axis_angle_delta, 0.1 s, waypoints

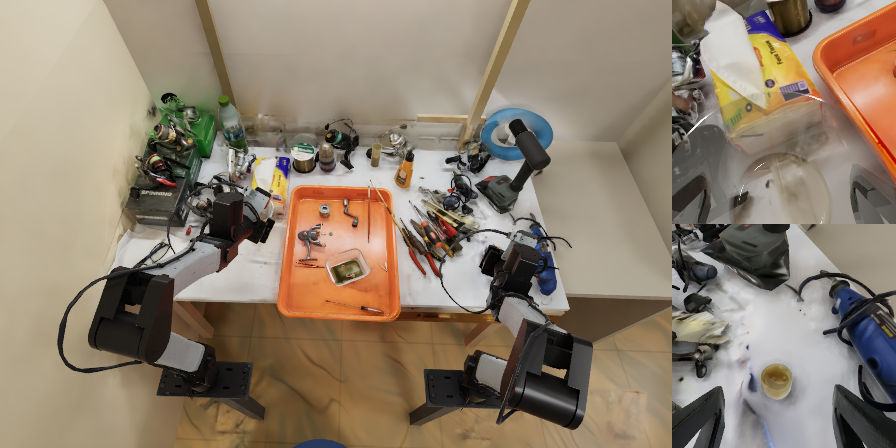R 316 -421 85, 80 -31 -52, -36 -93 0, 64. L 399 229 112, 79 -15 -59, -36 -90 -25, 81. Camera -155 0 960, 53 2 -85, 3 -100 0

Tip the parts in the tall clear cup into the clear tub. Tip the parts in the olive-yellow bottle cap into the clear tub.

right position: 0.0 0.0 0.0; rotation: 0.30 0.95 -0.12 0.3; gripper: 6.4
left position: 0.4 0.1 -5.0; rotation: -0.96 0.13 0.23 15.7; gripper: 7.6
